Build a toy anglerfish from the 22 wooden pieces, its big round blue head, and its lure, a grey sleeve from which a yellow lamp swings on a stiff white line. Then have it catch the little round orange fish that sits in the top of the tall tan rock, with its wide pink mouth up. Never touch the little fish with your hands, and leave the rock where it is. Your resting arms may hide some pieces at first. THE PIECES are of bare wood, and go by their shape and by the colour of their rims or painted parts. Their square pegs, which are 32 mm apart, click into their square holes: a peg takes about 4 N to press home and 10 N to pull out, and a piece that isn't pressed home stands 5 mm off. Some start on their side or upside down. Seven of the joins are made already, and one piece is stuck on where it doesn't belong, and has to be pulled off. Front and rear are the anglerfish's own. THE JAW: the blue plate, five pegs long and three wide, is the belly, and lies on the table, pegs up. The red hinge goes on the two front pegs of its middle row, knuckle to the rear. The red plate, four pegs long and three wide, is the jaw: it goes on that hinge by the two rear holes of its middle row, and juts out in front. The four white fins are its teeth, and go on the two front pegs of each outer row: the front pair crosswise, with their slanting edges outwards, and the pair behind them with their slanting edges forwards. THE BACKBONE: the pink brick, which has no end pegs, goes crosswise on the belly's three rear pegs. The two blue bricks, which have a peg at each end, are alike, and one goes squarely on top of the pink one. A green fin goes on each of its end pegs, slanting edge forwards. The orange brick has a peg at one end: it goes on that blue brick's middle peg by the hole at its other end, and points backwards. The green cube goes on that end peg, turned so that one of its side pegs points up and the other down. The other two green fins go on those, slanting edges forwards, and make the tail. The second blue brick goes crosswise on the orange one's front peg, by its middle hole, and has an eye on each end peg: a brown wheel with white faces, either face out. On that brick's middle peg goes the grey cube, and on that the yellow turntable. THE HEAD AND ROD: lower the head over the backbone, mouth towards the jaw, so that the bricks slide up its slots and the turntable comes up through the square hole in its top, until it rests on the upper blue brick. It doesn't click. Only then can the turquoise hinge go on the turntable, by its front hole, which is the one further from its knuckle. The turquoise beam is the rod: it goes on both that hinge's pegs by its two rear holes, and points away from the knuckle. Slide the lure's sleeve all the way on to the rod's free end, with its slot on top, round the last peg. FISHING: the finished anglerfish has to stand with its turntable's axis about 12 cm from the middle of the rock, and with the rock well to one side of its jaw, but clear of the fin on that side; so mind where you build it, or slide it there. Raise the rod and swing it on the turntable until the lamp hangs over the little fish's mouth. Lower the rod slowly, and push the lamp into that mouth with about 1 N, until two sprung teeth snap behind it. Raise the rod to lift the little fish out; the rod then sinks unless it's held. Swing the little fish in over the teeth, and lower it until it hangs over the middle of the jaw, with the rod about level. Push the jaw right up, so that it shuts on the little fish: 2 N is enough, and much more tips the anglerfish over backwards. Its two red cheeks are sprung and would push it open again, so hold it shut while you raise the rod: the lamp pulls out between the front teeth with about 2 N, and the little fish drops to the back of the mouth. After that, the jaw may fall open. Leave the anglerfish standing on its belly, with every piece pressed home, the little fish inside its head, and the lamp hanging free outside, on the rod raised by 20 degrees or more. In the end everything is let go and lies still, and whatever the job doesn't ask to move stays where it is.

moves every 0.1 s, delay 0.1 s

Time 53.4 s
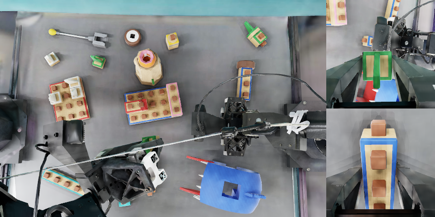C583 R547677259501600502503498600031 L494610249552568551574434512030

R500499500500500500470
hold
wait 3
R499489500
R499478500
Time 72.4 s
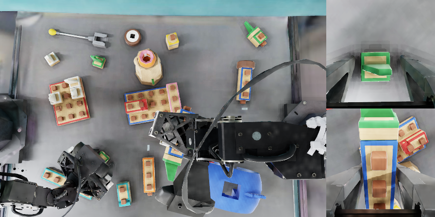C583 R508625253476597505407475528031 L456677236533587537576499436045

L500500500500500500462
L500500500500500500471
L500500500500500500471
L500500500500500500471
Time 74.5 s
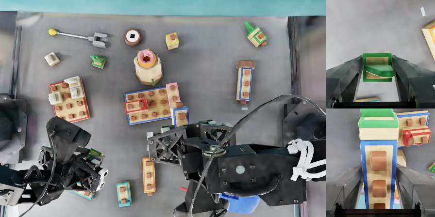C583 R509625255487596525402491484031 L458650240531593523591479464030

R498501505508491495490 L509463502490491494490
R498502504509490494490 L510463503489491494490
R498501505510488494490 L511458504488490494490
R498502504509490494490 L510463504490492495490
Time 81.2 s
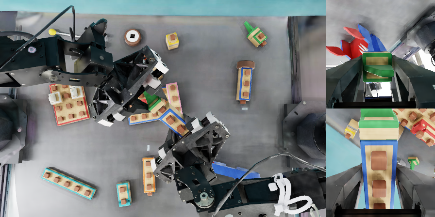C583 R508626259487580559430535438031 L496617268556582485570463561030

L499502500
L499502500
L499502500
L499502500
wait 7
L500501499
L501502498
L501501498
L501501498
L502501497
L502501498
L502501498
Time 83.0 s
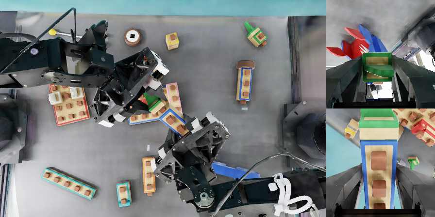C583 R508626259487580559430535438031 L496618268556582485570464561030

L502500498
L503501498
L503501497
L502501498
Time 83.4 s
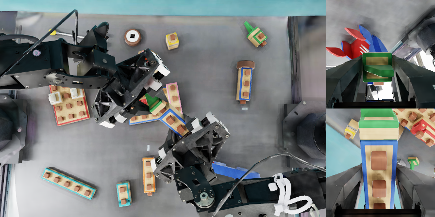C583 R508626259487580559430535438031 L497619268555582485570464561030

L502500498
L502500498
L502500498
L502499498
L502499498
L501500497
L501500497
L501499498
L501497496
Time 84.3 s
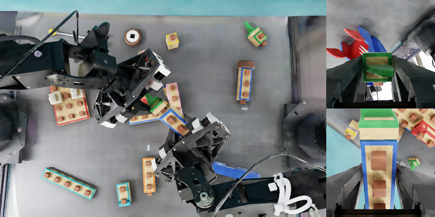C583 R508626259487580559430535438031 L497619268556582486570463561030

L500496495499501500490
L501495492
L501495490499502499490
L502493493
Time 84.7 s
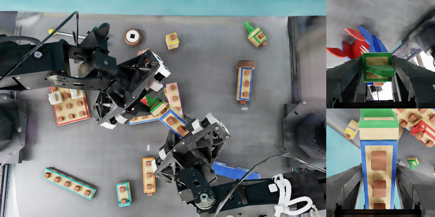C583 R508626259487580559430535438031 L497619267555582485570464561030

R500500503 L503491496499501497490
R500500503 L503493493499501498490
L501495491500502499490
R502501501 L501495496
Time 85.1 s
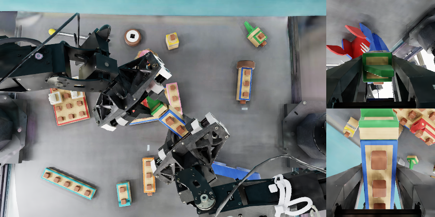C583 R508626259486579560430535437031 L497618266555582484570464561030

L501494499500500498490
R502501501 L501494502
L500496503500500499490
L499499504500499500490
L499498504
L499498504
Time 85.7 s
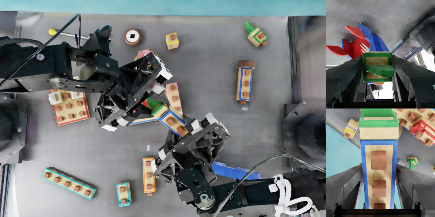C583 R508626259486579559430535437031 L498619266555582484571464561030

L499498503
L499498503
L499498503
L499498503
L499498503
L499498502
L499498502
L499497502
L499497501
L499497501
L499497501
L499497501
L500498501
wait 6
R498498504500501501490 L501501493500502501490
R497496509501501502490 L501503486499504501490
R495494515501502504490 L504504473499506500490
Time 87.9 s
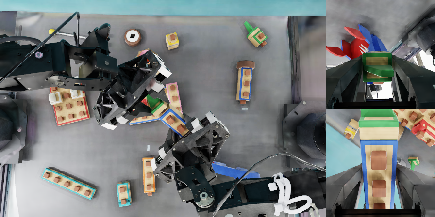C583 R508626259487579559430535438031 L497619267555582485570464561030

R493490522501504505490 L506507462498508501490
R496492522501504504490 L505507463498508501490
R496491521502504504490 L506509463498507501490
R497491522502504503490 L507510462498508501490
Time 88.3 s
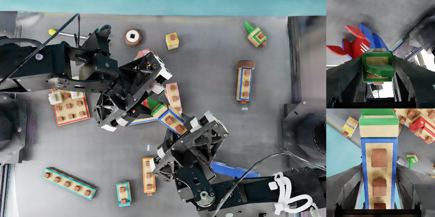C583 R507626260485579559430534437031 L498618266555582484571464561030

R497492522502504503490 L507509462498508501490
R496491522502504503490 L506509462498508501490
R496491522502504503490 L506509462498508501490
R496490522502504504490 L506509463498508501490
R498492517502504503490 L505507471498506501490
R499494513502503501490 L503505478499505501490
R500496510 L503504483499504501490
R500496508501502501490 L502504487499503501490
R500497505501501500490 L502504489499502500490
R501498504 L502503493
R502499503 L501502494499501500490
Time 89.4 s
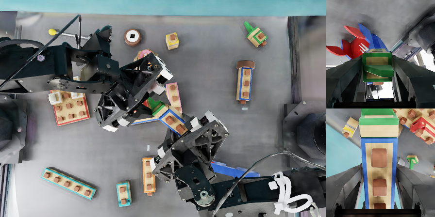C583 R507626260486579559430534437031 L498619266555582485570464561030

R501500500500500499490 L500502497
R501500498 L500501499500500501490
R501500497 L500502500
L500502499
